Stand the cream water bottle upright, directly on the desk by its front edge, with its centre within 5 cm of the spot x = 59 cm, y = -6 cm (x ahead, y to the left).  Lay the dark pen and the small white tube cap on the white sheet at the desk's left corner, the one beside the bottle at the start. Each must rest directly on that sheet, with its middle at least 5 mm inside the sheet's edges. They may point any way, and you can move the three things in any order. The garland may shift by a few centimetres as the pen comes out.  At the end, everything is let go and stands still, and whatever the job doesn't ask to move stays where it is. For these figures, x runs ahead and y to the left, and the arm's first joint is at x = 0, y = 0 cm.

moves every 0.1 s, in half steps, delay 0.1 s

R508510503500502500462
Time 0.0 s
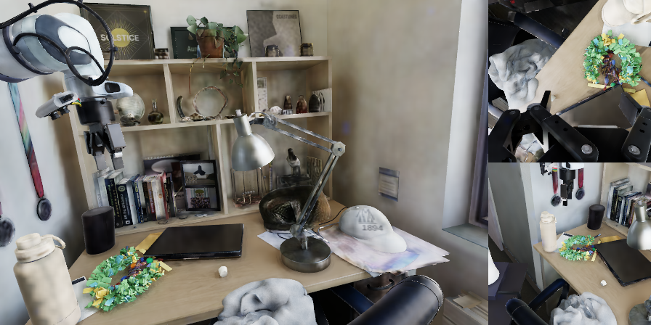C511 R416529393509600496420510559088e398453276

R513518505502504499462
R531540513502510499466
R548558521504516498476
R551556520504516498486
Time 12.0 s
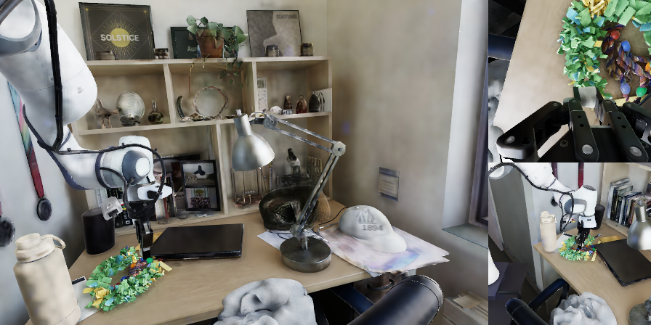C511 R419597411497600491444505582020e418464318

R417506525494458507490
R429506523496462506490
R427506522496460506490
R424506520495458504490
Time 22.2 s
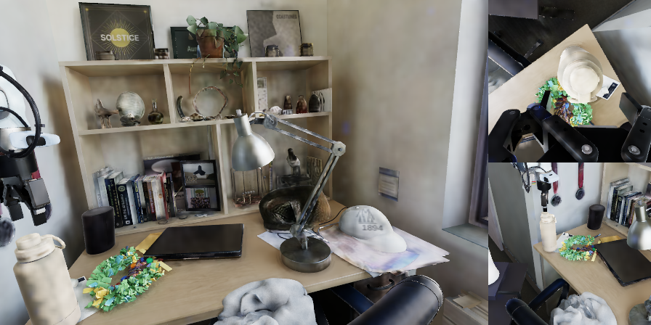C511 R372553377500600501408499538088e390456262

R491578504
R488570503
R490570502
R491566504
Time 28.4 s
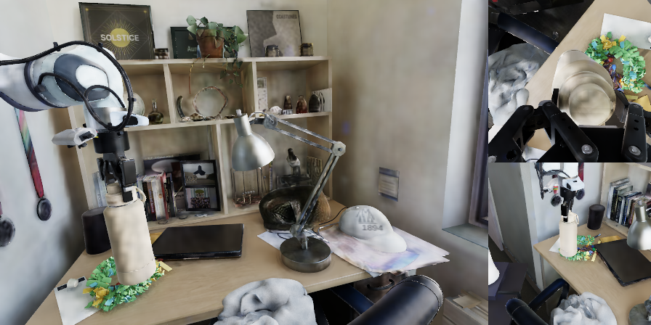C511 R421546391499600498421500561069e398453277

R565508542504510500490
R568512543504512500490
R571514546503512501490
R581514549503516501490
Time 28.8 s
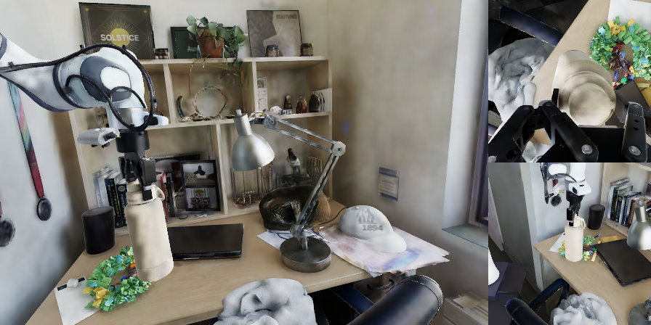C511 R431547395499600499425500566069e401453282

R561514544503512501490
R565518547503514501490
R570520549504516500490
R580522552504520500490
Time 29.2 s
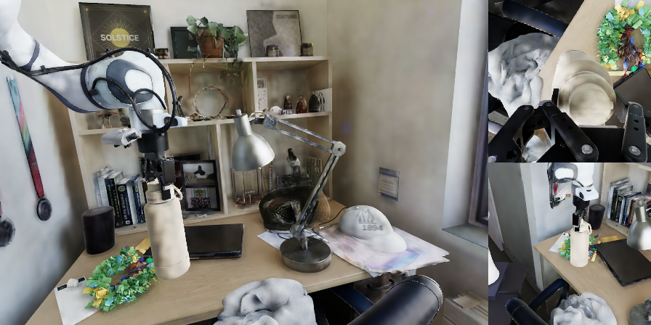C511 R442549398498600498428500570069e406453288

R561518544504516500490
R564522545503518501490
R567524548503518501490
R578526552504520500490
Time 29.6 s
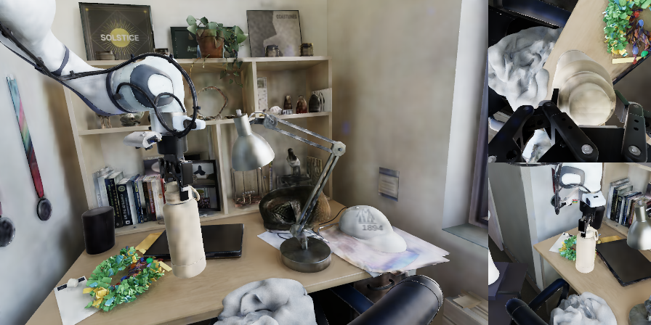C511 R453551402498600499433500574069e411455294

R562522546504516500490
R560536547504516500490
R560546545503518501490
R562552546503518501490
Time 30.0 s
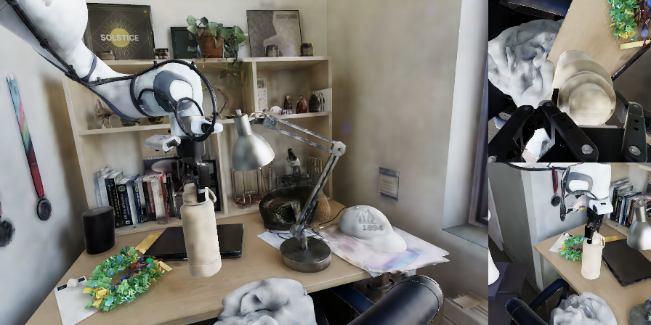C511 R463554405497600499438499579069e417457300

R549544540504516500490
R535548538504510498490
R519548531504508498490
R510548528504506498490
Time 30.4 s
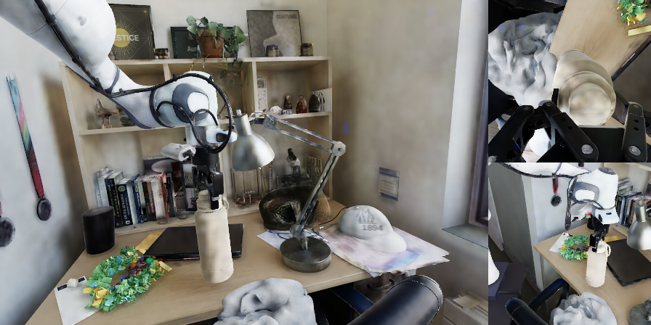C511 R471561408497600499443499582069e422459305

R506544526504506498490
R505534522504504498490
R501530519504504498490
R501526517504504500490
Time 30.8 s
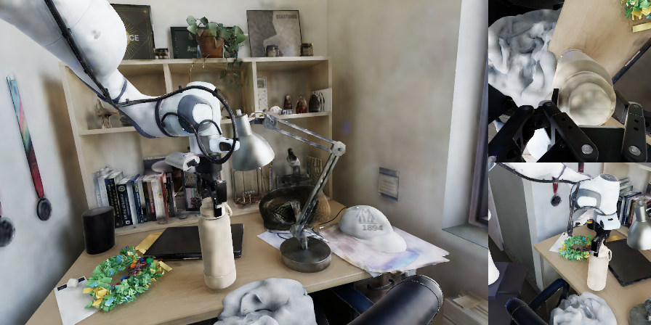C511 R472566409497600499443500582069e424461308

R498526516504504500490
R498520516504504498490
R497522514504504498490
R497524514504504498490
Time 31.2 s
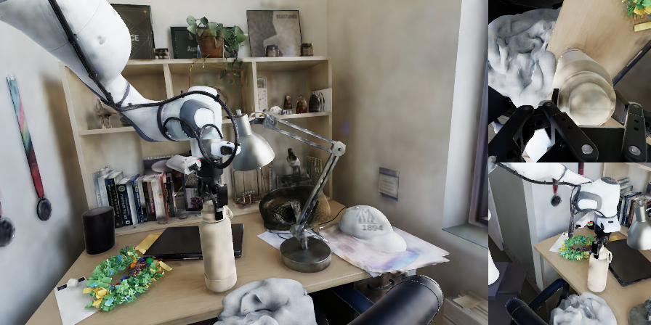C511 R472569410497600498443500582069e425461309

R497522514506506498490
R496518512506506498490
R496514510504506498490
R493514509
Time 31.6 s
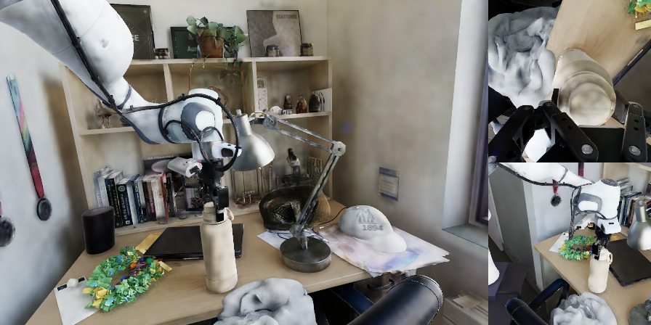C511 R473570410497600499443499582069e425462309

R493514509
R493514509
R492514508
R492514506503502501519
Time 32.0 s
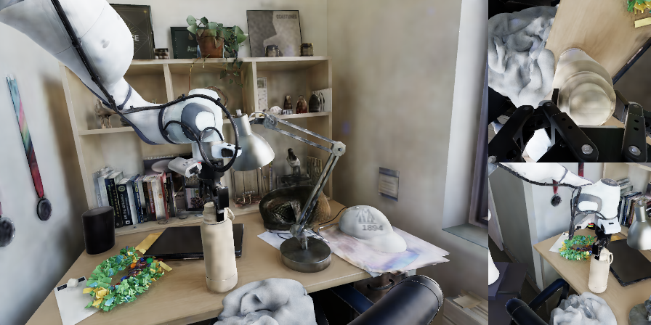C511 R473570411498600500444499583069e425462310

R491514504503500501519
R492514501501500502519
R493510499499500503512
R497504497
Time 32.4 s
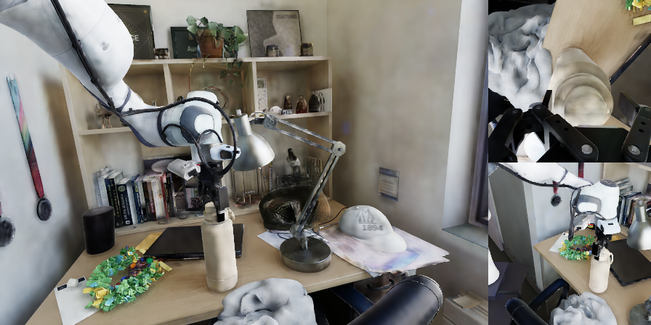C511 R472572412498600501445498583086e426462310

hold
hold
hold
hold
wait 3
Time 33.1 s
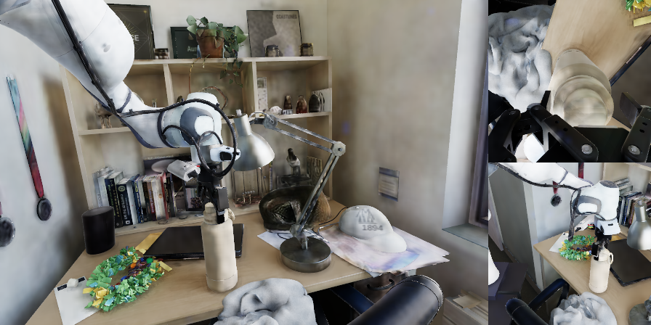C511 R472572411498600501445498583087e426462310

hold
R497498499
R496498500
R496498500
R496498500
R496498502
R498498501
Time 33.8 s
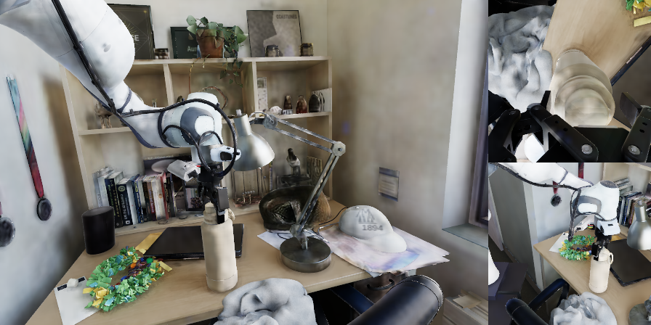C511 R472572411497600500445498584087e426462310

hold
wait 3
R500488500
R500474500
R500446500502494499500
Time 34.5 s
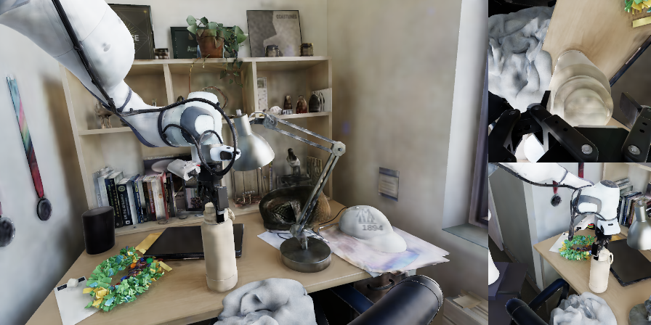C511 R472572411497600500445498583087e426462310

R499422498503490497500
R479406507505476496500
R460400514507464497500
R436432524507462497500
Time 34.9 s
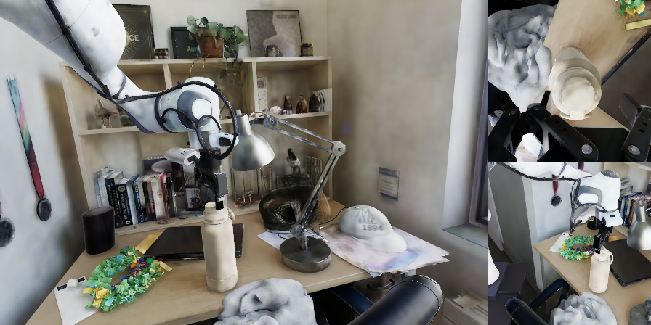C511 R471561413498600502439497579087e423460307

R423468529506466498500
R417498534505470496500
R440510523503480497500
R441516524503480497500
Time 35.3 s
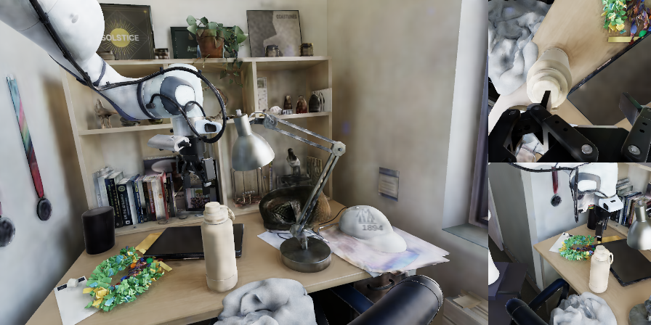C511 R459554418498600504426495567087e419459305

R439520530505478496500
R429522538507474495500
R446520533507480495500
R445526534508480494467
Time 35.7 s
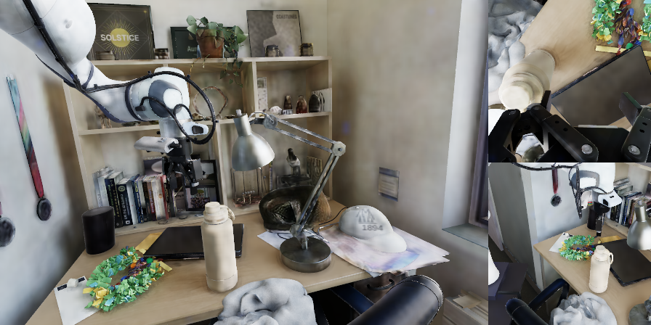C511 R450554421497600504420495559087e418459306

R444532536508476494467
R435538542508472494469
R451534533508480492480
R452538535508480492490
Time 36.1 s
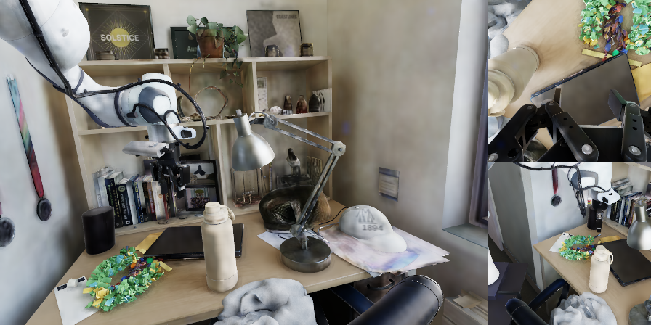C511 R438557426496600506413493548059e417459308

R450542536508478492500
R441548541509474490500
R457542533507480491500
R454546534507478491500
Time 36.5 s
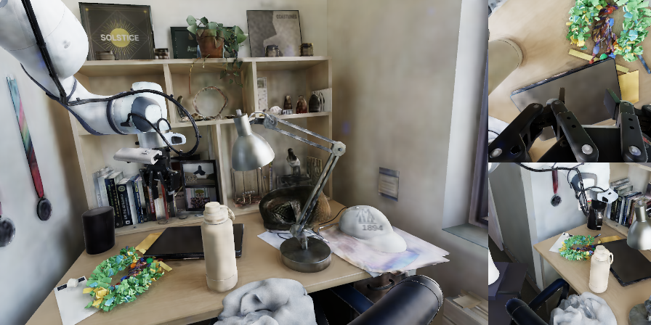C511 R430561430495600508409493540054e417460310

R452550537510476492500
R444558543510472492500
R457548533508478492500
R454550534508478492500
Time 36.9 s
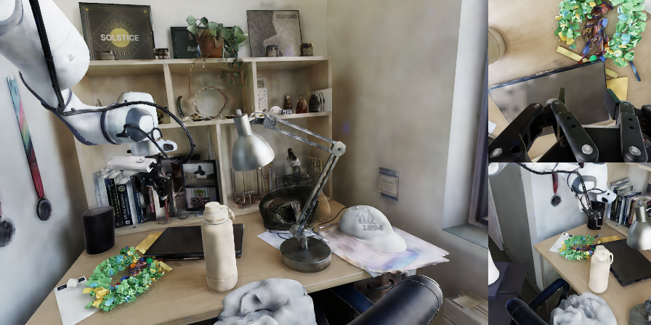C511 R420567434495599510404493528054e417462314

R451552538510476492500
R440556544510472492500
R454546536508478492500
R451548540508478492500
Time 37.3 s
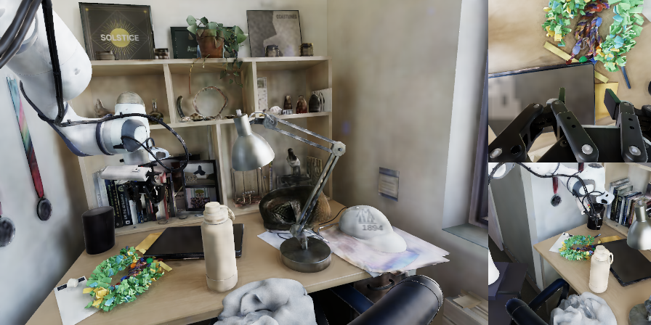C511 R413572437495599511402493519054e417464318

R447550545510476494500
R437554552510472494500
R451546544508478494500
R447548545508478494500
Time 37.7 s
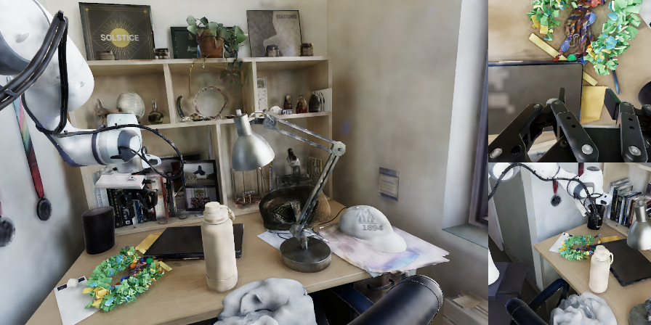C511 R405579440495599512400494508054e417467323

R444550549510476494500
R433556553510472494500
R447546544511478495500
R443548545509476496500
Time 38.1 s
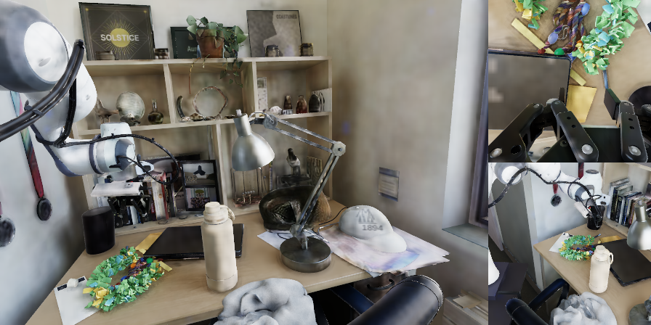C511 R396585445495599514400495496054e416472329

R442550548511474495500
R434554551511472495500
R445546544509478496500
R448544543509480496500
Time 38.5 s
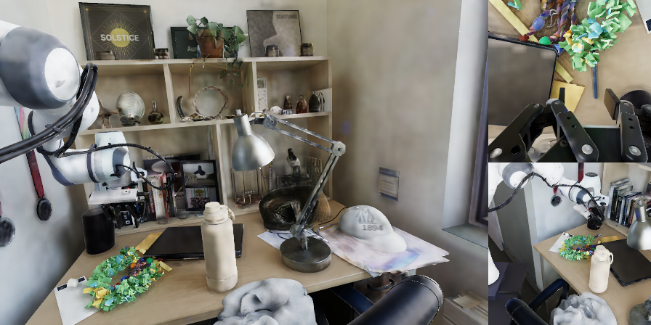C511 R388591449493599515401496484054e415476334

R454540541509480496500
R458536539508482494500
R461534536508484494500
R464532532509486496500
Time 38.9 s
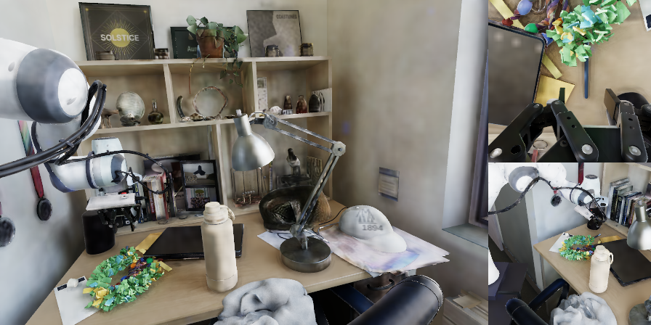C511 R382596452493598516403496477054e414480339

R471528529509486496500
R480522525509490496500
R481520523508490494500
R479520522508490494500
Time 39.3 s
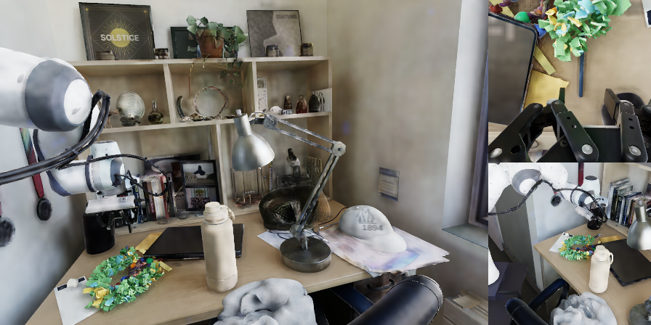C511 R379598454492598516404496473054e414483341

R477520523508490494500
R475522523507490497500
R481520521507492497500
R486518519507492497500
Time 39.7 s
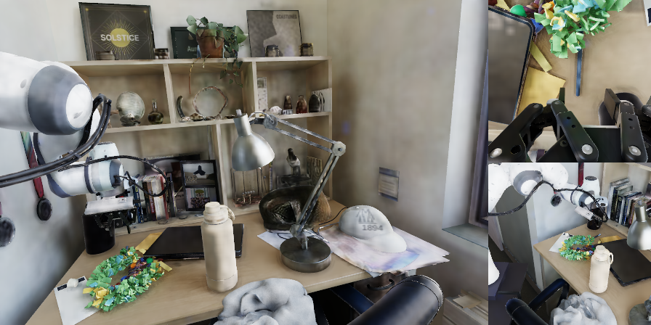C511 R377599455492598516404497471054e413484342

R488516518507494495500
R489514515507494495500
R488512513507496495500
R490512513507496495500
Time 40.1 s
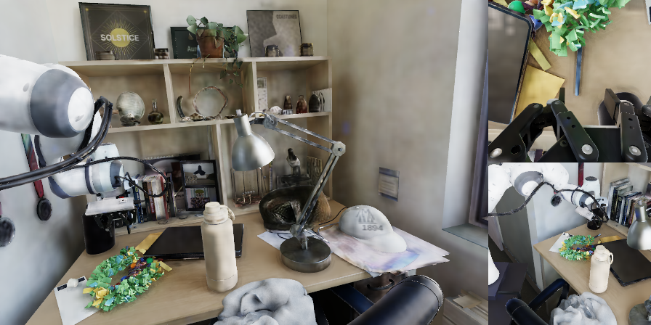C511 R376600456492598517405497469054e413485343

R492512512507496497500
R497510508
R502506506
hold
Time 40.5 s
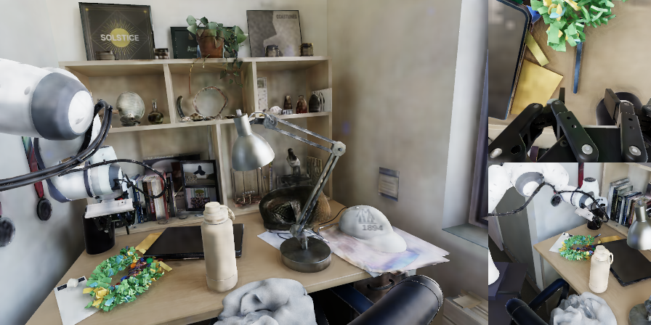C511 R374602457492598519406499466054e412486344

R503496501
R500496500
R499496498
hold
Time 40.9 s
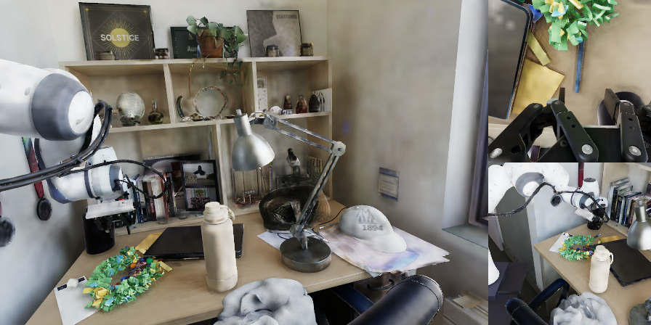C511 R375602458493598520406500467054e412487344

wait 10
R500500496
R500502496
R500502496
R501514493497500499472
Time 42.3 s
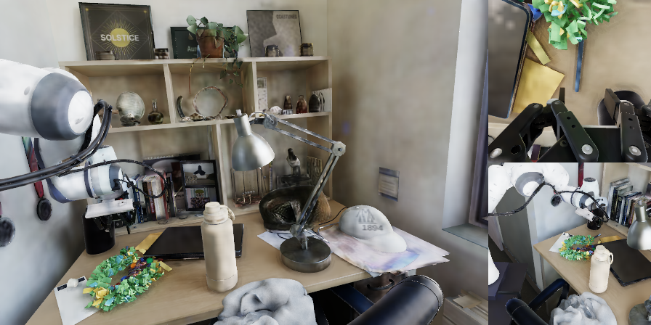C511 R375601458493598520406500467054e412486344

R503524492497500499472
R507552491500500500475
R509578490500500500486
R505578496
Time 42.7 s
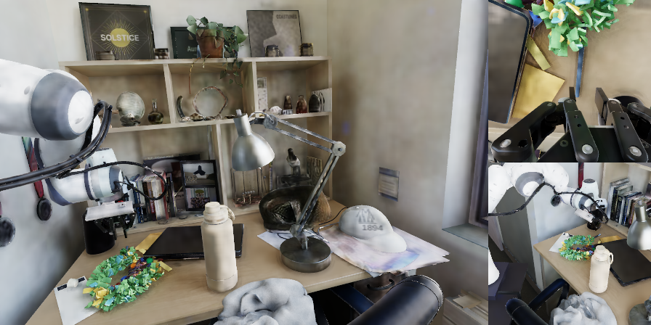C511 R376604456493598519406500467028e412487344

R500582500
R496580506
R494564511
R493550514
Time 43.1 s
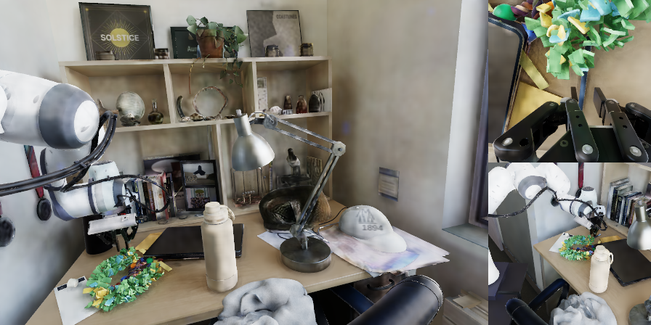C511 R377615454494598518406500467026e412491347

R493536516
R494528518
R495526519
R495528519
